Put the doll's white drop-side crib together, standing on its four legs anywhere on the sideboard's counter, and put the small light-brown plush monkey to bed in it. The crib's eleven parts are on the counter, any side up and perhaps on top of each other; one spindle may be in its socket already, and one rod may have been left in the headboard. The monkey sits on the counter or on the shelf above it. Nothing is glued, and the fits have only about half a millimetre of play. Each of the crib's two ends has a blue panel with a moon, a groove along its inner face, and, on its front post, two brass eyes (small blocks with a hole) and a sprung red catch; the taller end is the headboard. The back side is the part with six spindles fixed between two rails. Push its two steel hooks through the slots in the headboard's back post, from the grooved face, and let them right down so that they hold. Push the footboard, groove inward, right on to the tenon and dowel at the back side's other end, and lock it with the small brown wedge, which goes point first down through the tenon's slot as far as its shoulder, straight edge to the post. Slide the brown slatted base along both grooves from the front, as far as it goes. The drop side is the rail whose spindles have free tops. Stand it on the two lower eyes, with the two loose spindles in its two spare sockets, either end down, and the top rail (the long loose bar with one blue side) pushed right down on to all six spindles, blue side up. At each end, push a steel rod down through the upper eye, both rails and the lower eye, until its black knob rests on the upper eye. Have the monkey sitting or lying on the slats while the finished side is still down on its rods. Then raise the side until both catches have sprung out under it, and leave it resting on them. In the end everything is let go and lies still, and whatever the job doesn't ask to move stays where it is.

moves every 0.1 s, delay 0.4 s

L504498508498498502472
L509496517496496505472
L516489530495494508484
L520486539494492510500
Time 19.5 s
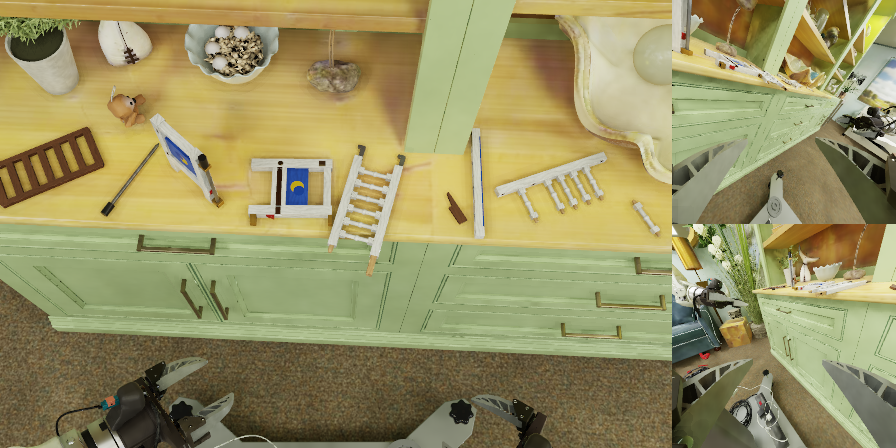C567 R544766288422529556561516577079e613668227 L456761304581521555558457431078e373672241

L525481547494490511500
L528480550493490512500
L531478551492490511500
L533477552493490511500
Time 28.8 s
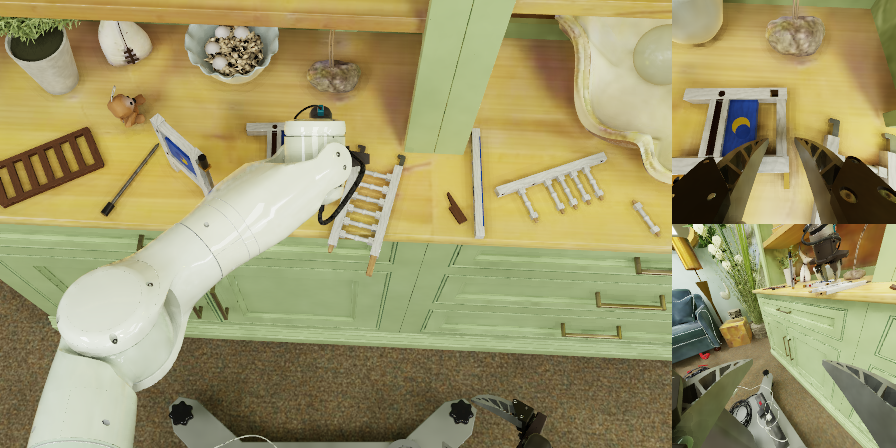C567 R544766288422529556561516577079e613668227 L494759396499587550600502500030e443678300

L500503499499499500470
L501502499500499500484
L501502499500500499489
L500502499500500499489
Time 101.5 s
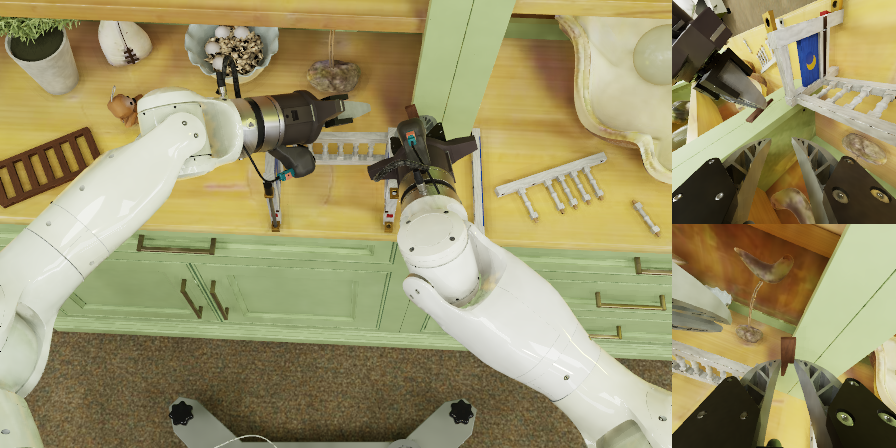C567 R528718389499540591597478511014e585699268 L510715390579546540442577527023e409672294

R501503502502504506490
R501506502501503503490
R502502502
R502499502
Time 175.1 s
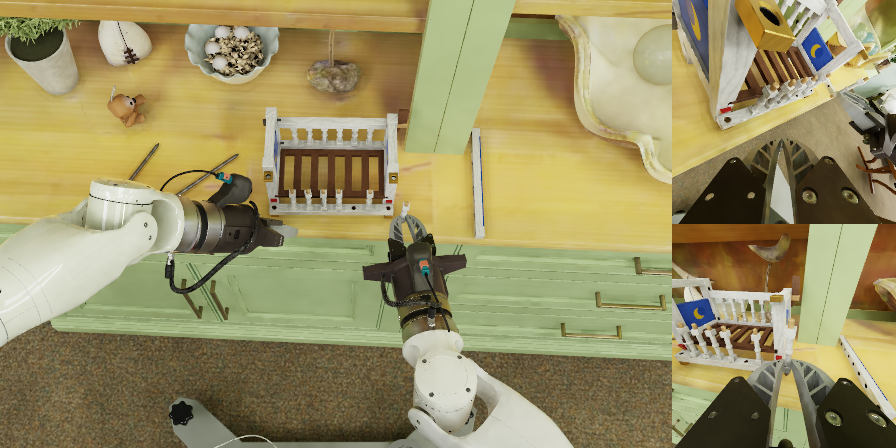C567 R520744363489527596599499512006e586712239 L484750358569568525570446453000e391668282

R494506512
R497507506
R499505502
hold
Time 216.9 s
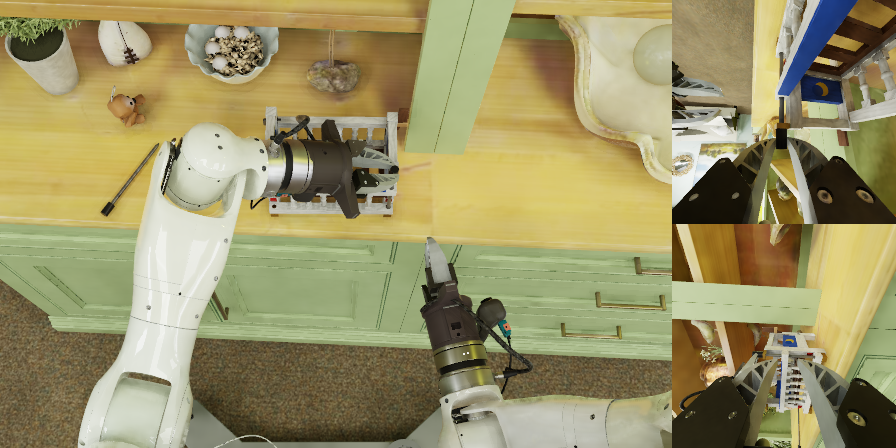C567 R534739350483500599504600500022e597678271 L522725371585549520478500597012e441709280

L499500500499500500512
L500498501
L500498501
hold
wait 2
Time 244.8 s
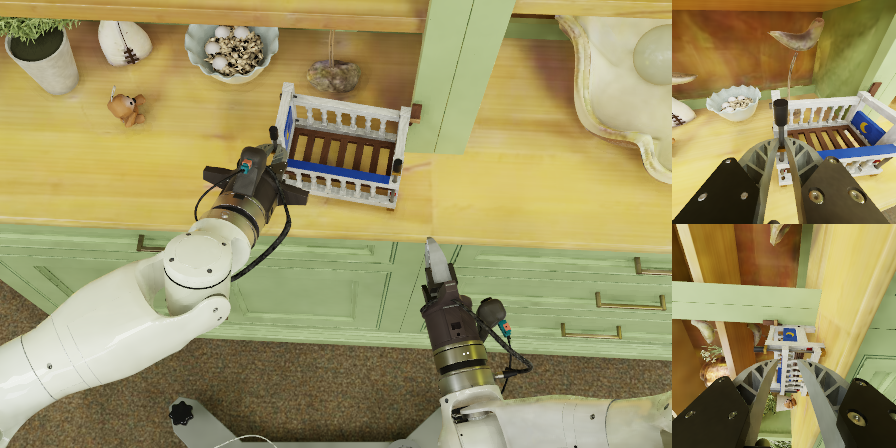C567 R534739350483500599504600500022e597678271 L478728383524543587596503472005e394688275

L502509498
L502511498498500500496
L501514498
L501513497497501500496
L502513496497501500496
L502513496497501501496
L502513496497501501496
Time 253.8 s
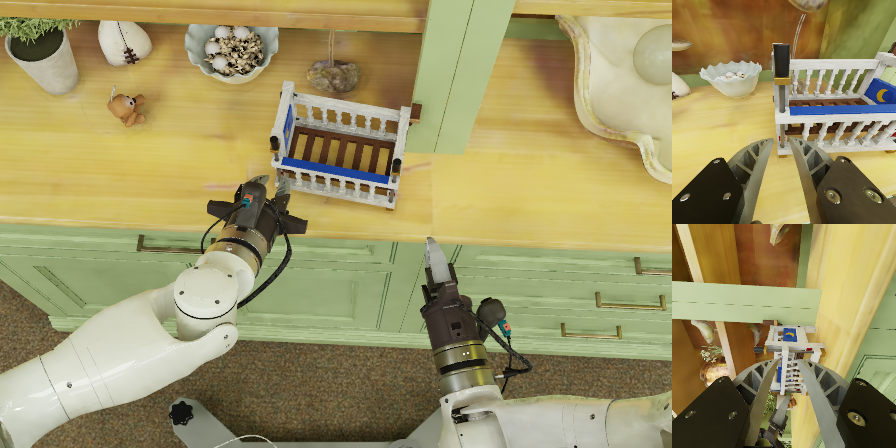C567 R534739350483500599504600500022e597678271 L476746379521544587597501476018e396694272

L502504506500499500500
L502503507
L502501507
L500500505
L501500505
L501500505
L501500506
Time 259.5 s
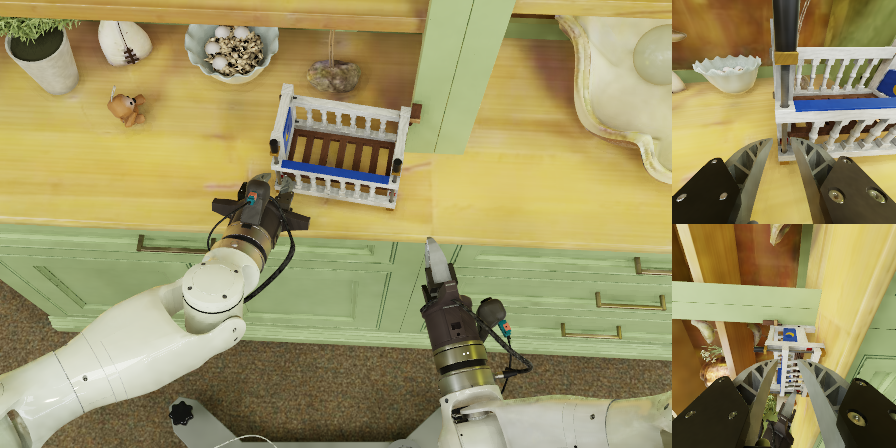C567 R534739350483500599504600500022e597678271 L476751383520544587597501477021e399696274

L502499501
L502500501
L502500501
hold
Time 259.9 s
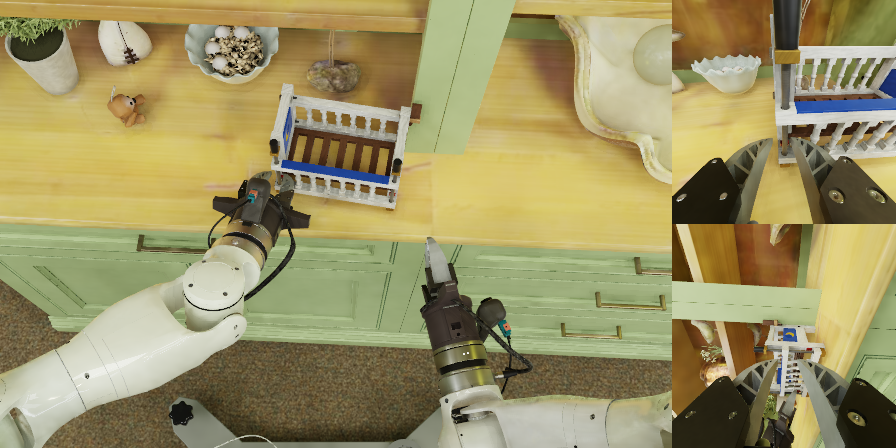C567 R534739350483500599504600500022e597678271 L477751384520544587597501477021e399696274

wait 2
L499496494
L497493488
L493490481
L490490476
L485489482499498501540
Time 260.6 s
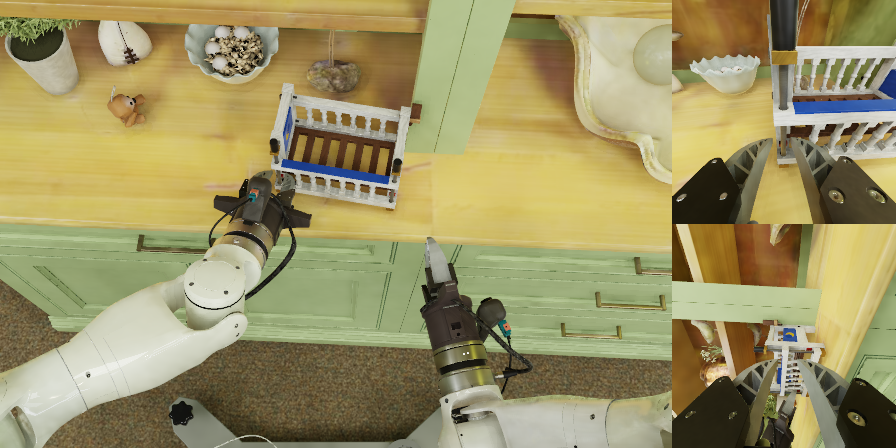C567 R534739350483500599504600500022e597678271 L477750384521544587597501476021e398695273

L480488490499496501540
L467488501499496500531
L458490508499496500512
L444492517499496501500
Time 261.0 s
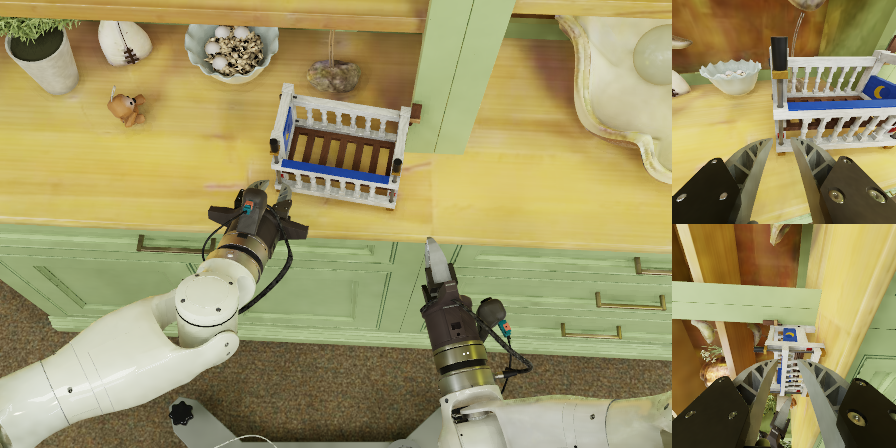C567 R534739350483500599504600500022e597678271 L475746376521545587597501477035e394693270

L442493521500496501500
L436495526500495502500
L439497526500496501500
L440498528500496501500
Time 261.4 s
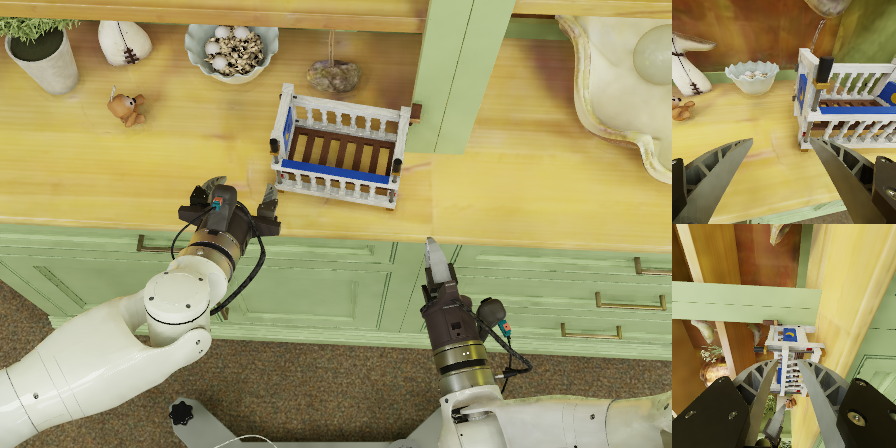C567 R534739350483500599504600500022e597678271 L462742378518546587598500480065e388688266

L440500528499495501500
L443502530499495501500
L444503531500496501500
L454505528500496501500
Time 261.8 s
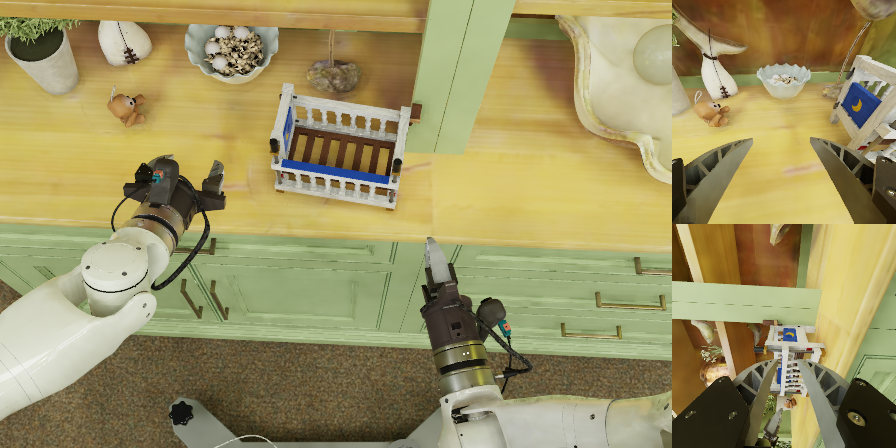C567 R534739350483500599504600500022e597678271 L439741389513547587599500485065e383683264

L463506525500496501500
L478507520
L485508516499498501500
L493507512
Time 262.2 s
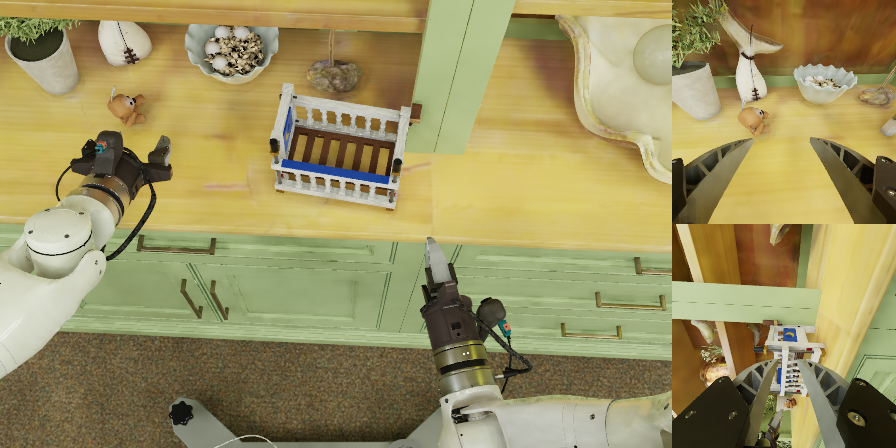C567 R534739350483500599504600500022e597678271 L417743400508548587600501490065e384681266

L497507509500499500500
L498505504
L499503501
hold
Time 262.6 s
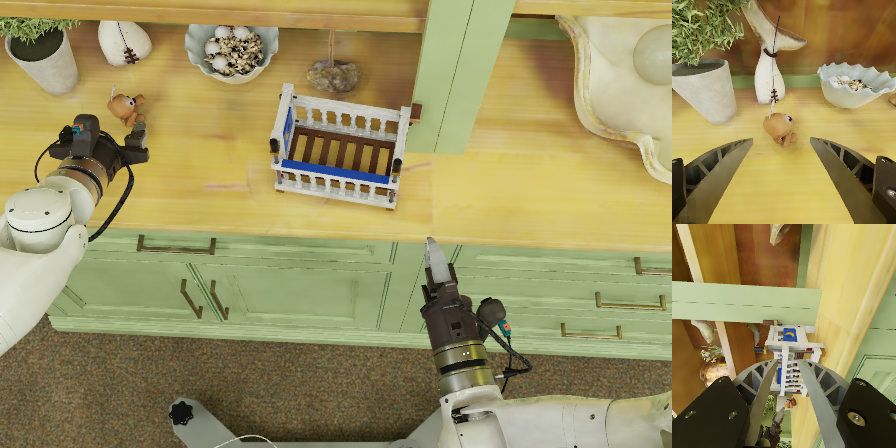C567 R534739350483500599504600500022e597678271 L411745407505548587600502493065e387683270

hold
L500504507
L500507514
L501505511
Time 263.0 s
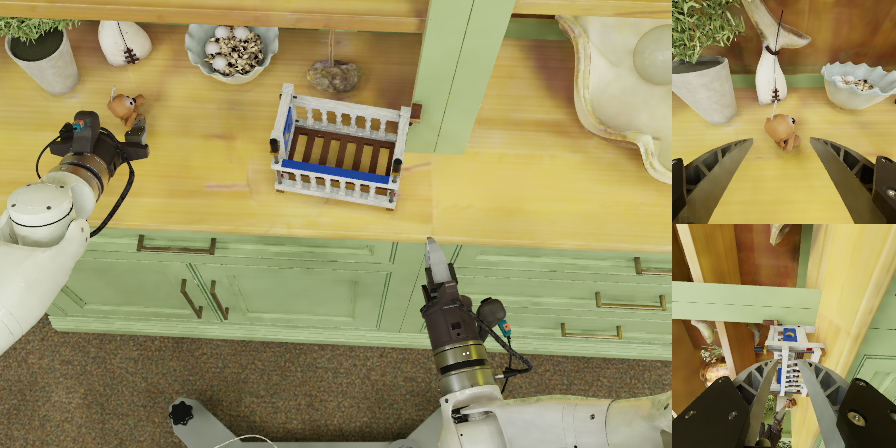C567 R534739350483500599504600500022e597678271 L410746409505548587600501494065e389684272

L501505510
L500505511
L500505510
L502503507
L501503506
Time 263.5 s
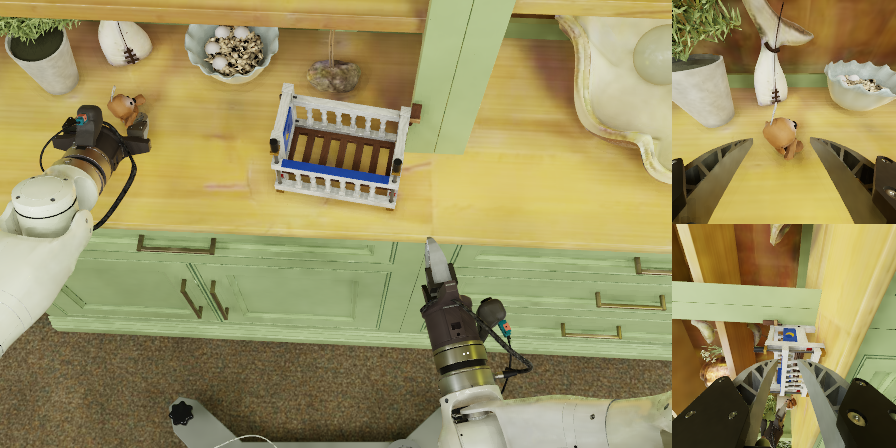C567 R534739350483500599504600500022e597678271 L410749413505548587600501493065e392685275

L501503506
L500503505
L500503504
L500503505
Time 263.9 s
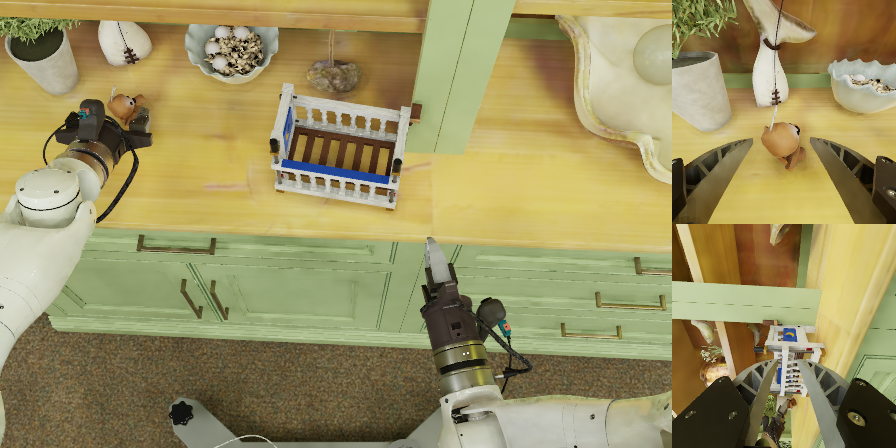C567 R534739350483500599504600500022e597678271 L410750416505548587600501494065e396686278

L501503505
L501502503500500501460
L500501501500500501460
L499500500500500500460
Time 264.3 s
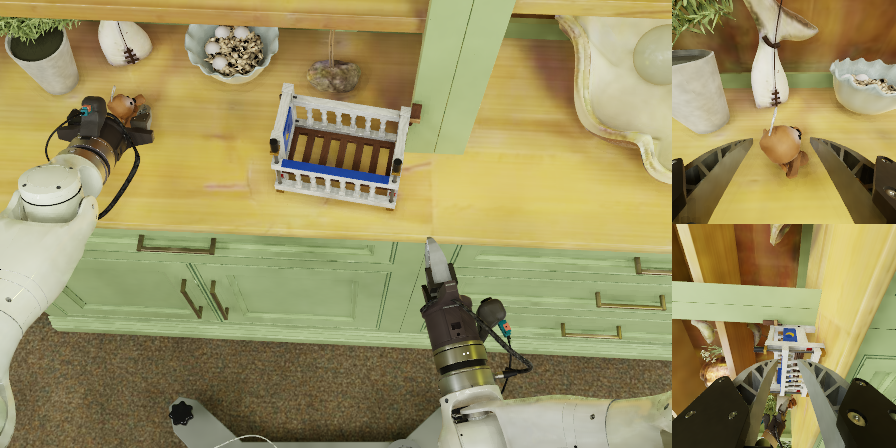C567 R534739350483500599504600500022e597678271 L410751418505548587600501494065e398686280

L499501500500499500467
L499501500500499500470
L500501500500500500470
L500500500500500500470
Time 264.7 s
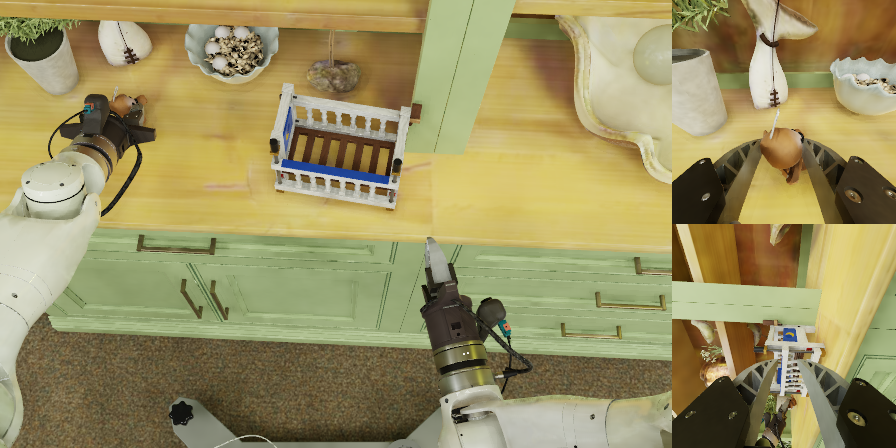C567 R534739350483500599504600500022e597678271 L411751419505548587600502493031e399686281

hold
hold
hold
hold
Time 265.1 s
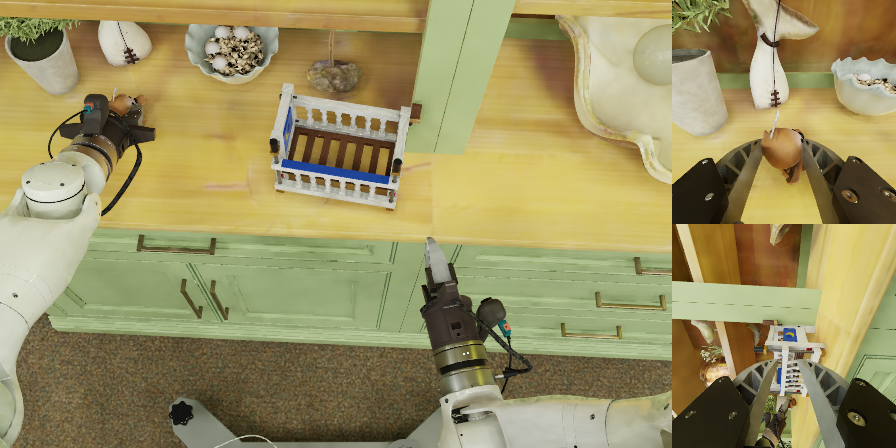C567 R534739350483500599504600500022e597678271 L411751419505548587600502494031e399686281

L501490499
L502480499
L506465499500501500490
L510455498
L523450496502502500490
L533451492
L542457489501502499490
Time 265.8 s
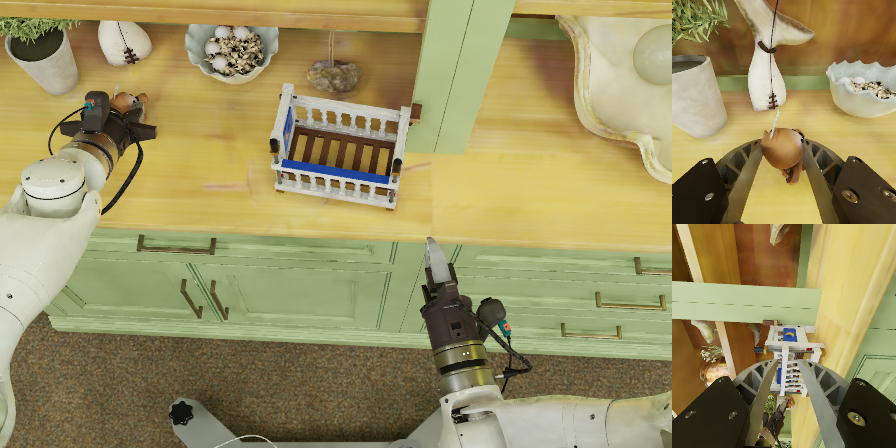C567 R534739350483500599504600500022e597678271 L412746418505550586600502493031e396684280

L546460489501503499490
L548465488
L550468488
L555472487501503500490
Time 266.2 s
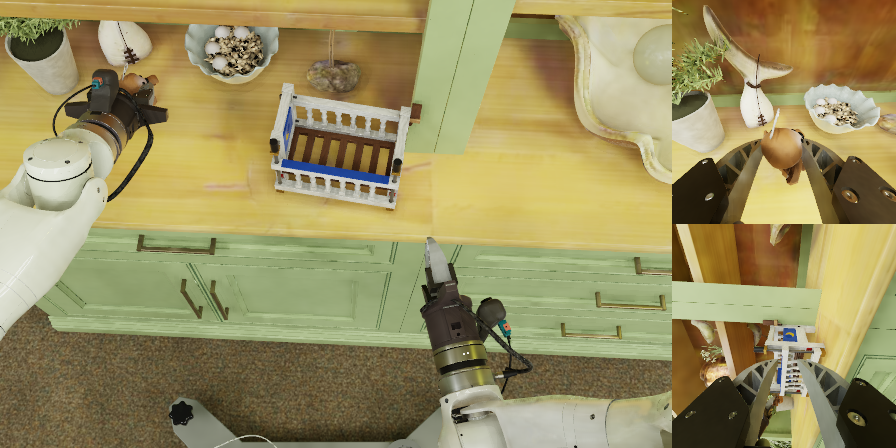C567 R534739350483500599504600500022e597678271 L425728415506549587600502492031e392680278

L559474486501504500490
L558478486
L560480485
L562484485501503499490
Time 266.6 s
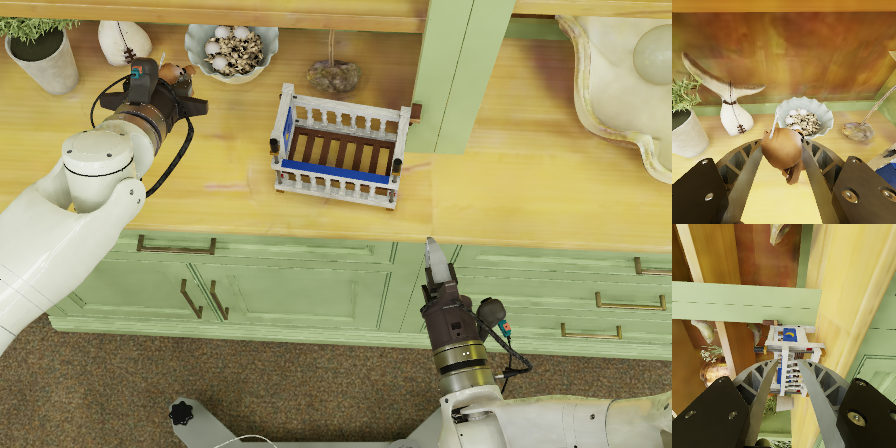C567 R534739350483500599504600500022e597678271 L444717409508549587599502490031e393679280

L562487485501504499490
L561493484500503499490
L563498483500503499490e530502518
L560507484500504499490e529503515
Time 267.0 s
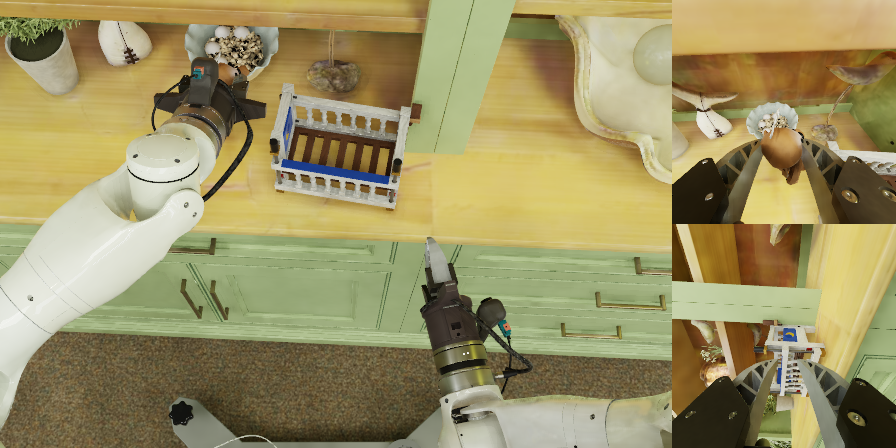C567 R534739350483500599504600500022e597678271 L466710403509549587599503488031e401680285

L554514486500504500490
L537522491
L525529493500502501490
L512528496
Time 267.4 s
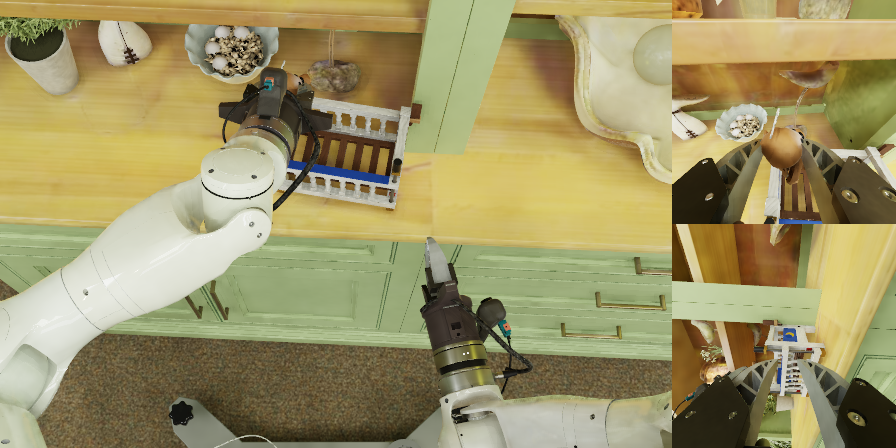C567 R534739350483500599504600500022e597678271 L489709397513548587599501484031e411683291

L507525497
L503518499
L502514499
L501507500
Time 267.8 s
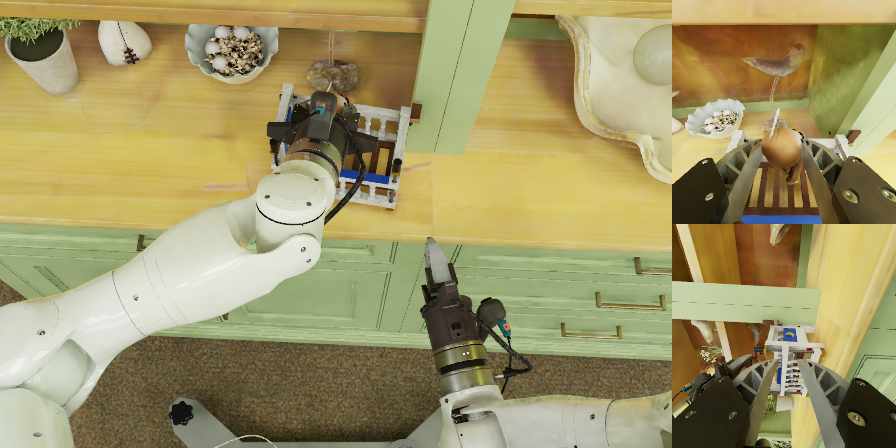C567 R534739350483500599504600500022e597678271 L500718394515548586598502482031e418686293

L501504500
hold
hold
hold
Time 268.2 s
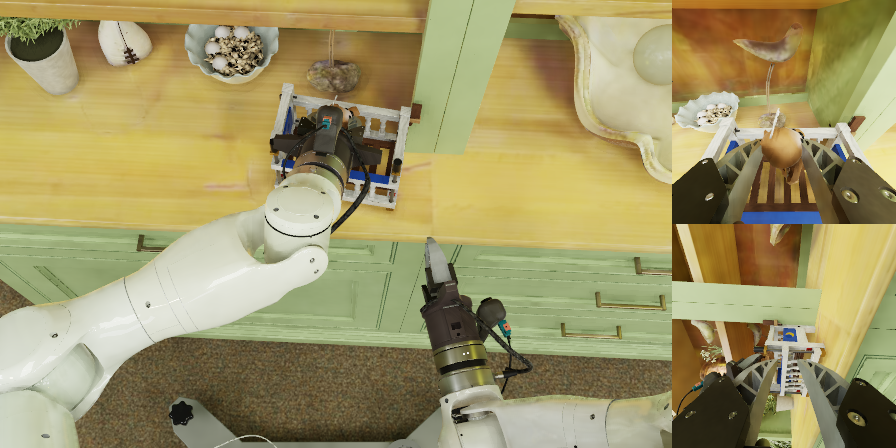C567 R534739350483500599504600500022e597678271 L501723394515548586598502482031e419688292

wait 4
L500509498500501499490
L500518497
L497525498
L497523499
L498518500
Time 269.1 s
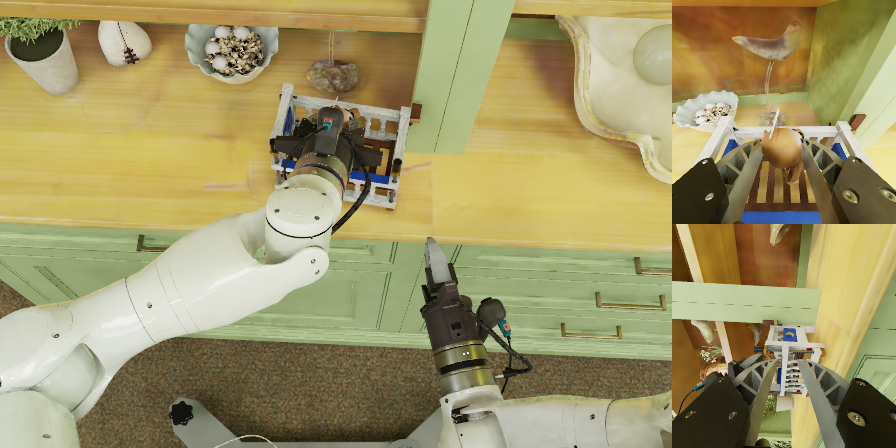C567 R534739350483500599504600500022e597678271 L502724394516547587598501481031e419689292

L500514499
L500511500
L500510500
L500508500
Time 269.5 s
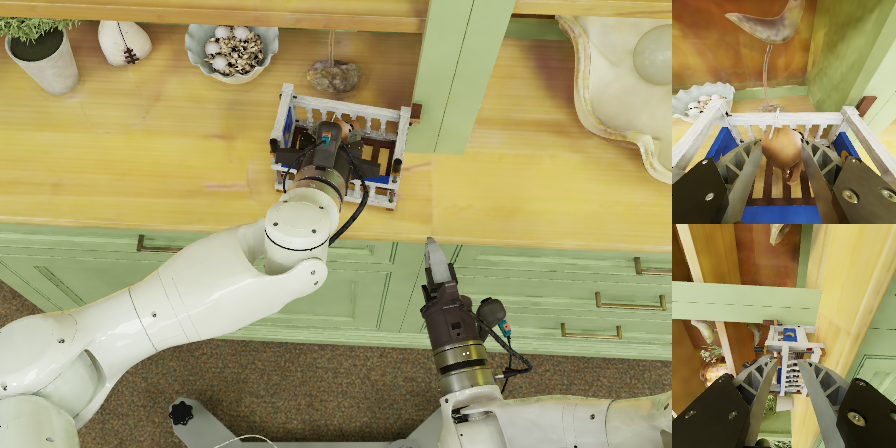C567 R534739350483500599504600500022e597678271 L501733393516548586598501481031e419691291

L500507499
L500506499
L500506500
L500506500
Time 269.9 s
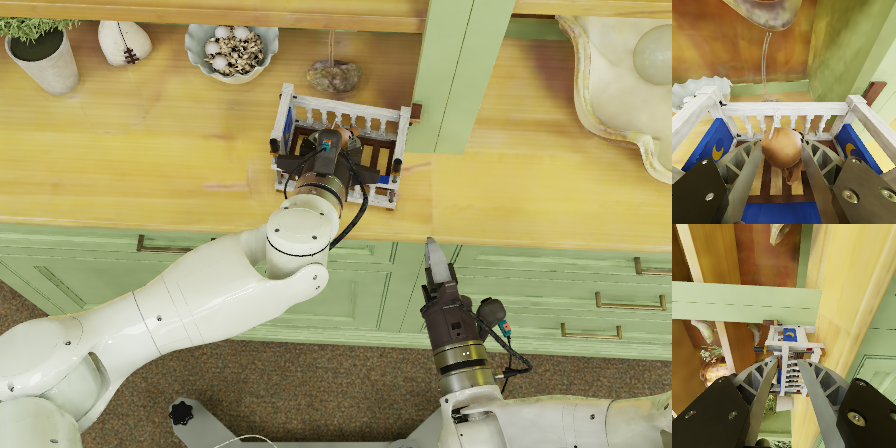C567 R534739350483500599504600500022e597678271 L501737393516548586598501481031e420692290

L500504500
L500502500
hold
hold
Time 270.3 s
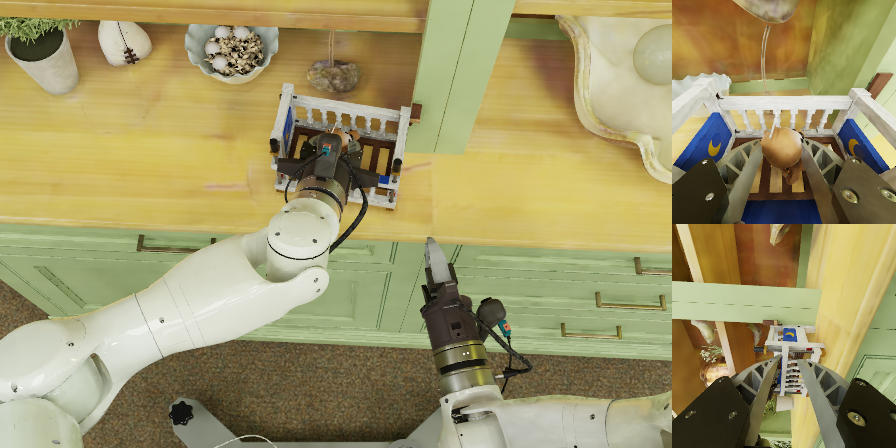C567 R534739350483500599504600500022e597678271 L501739393516548586598501481031e420693290

hold
R500498498500501505517 L500500500499500500532
R499495496500501509517 L500500500499500500532
R495494494500503515510 L500500500500500500526
R492493495500504520500 L500499501500500500507
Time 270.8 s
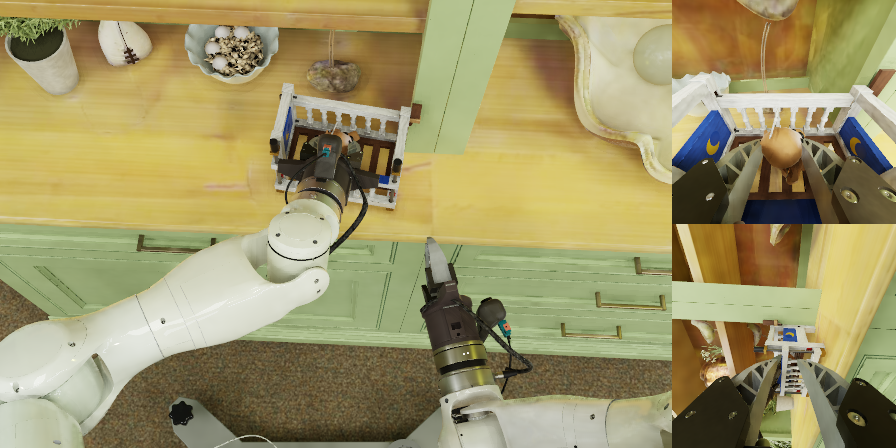C567 R534739350483500599504600500022e597679271 L501739393516548586598501481031e420693290

R484494498499504524500 L498495493
R480495501499505526500e490528492 L497492486
R474497505499505527500e485534492 L495487478
R475501509499505527500 L493486472
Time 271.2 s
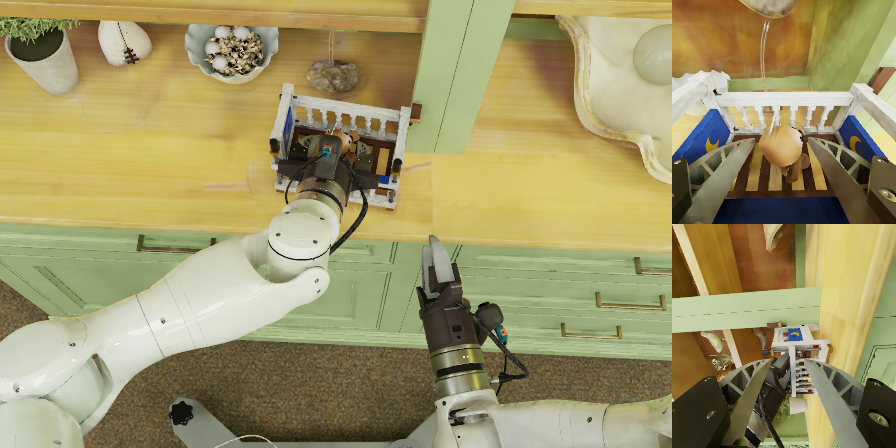C567 R532737348487496599484599501038e596682270 L501740393516548586598501481061e419693289

R472502514500505526500 L486485476
R470503516500506526500 L478485483
R469505517500506526500e466535495 L471485489
R470507518500505526500e465535490 L469485490
